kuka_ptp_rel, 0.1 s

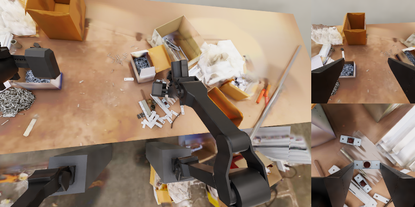R joints 7 94 55 -33 4 13, 338 -199 46, 31 -4 -95, -11 -99 0, 48. L joints 1 69 73 -43 1 1, 351 234 292, 78 0 -63, -1 -100 0, 86. Camera 141 -21 630, 23 -18 -96, -4 -98 17

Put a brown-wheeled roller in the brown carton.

R: PTP_REL {A1 -2.53, A2 -1.90, A3 2.35, A4 -5.74, A5 -0.40, A6 0.63}
R: GRIP(42.3)
